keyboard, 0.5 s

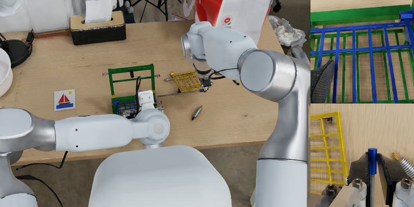R 178 959 828, 14 97 20, 16 17 -97, 9. L -46 965 736, -12 69 71, 99 1 16, 80. Camera 1037, 0 78 62, 100 0 0

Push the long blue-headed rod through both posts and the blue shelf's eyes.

R> d1 f1 w1 x9 L> f1 x40
